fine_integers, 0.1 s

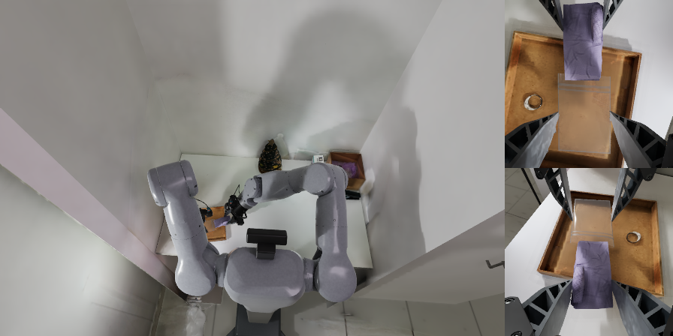R 285 170 52, -21 56 -80, 94 34 0, 37. L 249 266 43, 8 -21 -97, -94 -34 0, 54. Camera -194 25 1187, 56 3 -83, 6 -100 0
28546,17036,5154,-14757,-21031,-4878,3668,24857,26575,4343,24575,-17162,2870,5404

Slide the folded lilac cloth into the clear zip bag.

28339,17552,5041,-14747,-21029,-4889,3380,24868,26580,4346,24583,-17150,2857,4449
